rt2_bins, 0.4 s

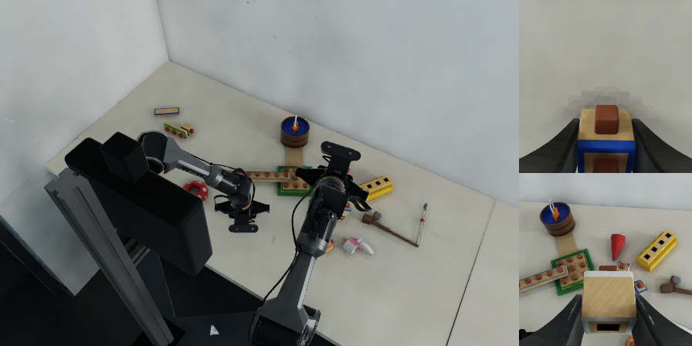R 261 -229 369, 74 23 -64, 19 -97 -12, 31. L 227 17 27, 20 11 -97, -50 87 0, 31. Camera -346 -411 1176, 51 33 -79, 53 -85 -1

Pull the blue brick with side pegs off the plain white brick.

0 128 128 128 128 128 128 255 128 128 125 128 128 128 255
